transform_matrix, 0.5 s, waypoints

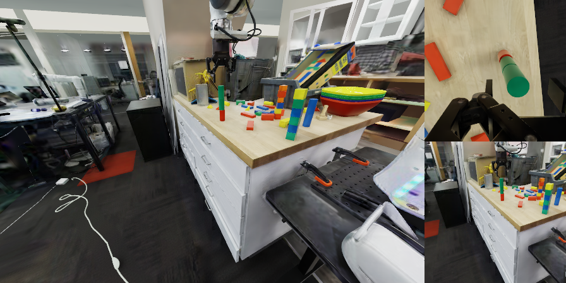R 616 209 201, -3 3 -100, 17 98 2, 67. Camera -9 538 250, 82 -34 -47, -41 -91 -6
matrix: -0.984 0.174 -0.032 0.616 0.173 0.984 0.030 0.209 0.036 0.024 -0.999 0.201; gripper: 0.067

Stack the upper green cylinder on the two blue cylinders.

matrix: -0.986 0.169 -0.002 0.626 0.169 0.986 0.001 0.208 0.002 0.001 -1.000 0.163
